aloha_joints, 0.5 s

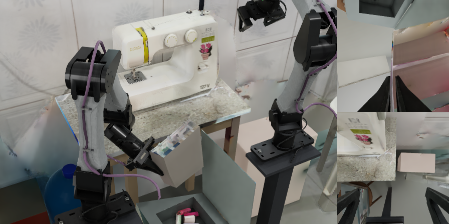R joints -14 74 90 -79 -6 -12, 272 -346 315, 47 0 -89, -1 -100 0, 90. L joints -37 103 37 -37 52 -54, 72 80 33, -59 -54 -60, 49 -83 26, 7. Camera -711 441 903, 71 -35 -61, -44 -90 0
[-0.651, 1.799, 0.640, -0.646, 0.904, -0.942, 0.08, -0.240, 1.289, 1.570, -1.379, -0.109, -0.201, 1.00]

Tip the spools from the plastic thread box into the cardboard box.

[-0.361, 1.364, 0.688, -0.824, 0.494, -0.491, 0.00, -0.240, 1.289, 1.570, -1.379, -0.109, -0.201, 1.00]
